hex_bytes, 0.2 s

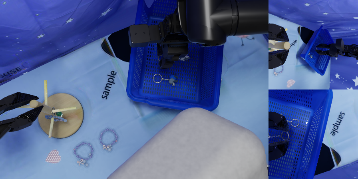R 80 935 284, -17 98 -2, -12 0 99, 24. L -229 745 115, 68 59 45, 54 2 -84, 19. Camera 1012, 0 98 20, 100 0 0

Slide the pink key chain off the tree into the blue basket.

7EF7FA8838017A57FEE21800800800800800800FFF
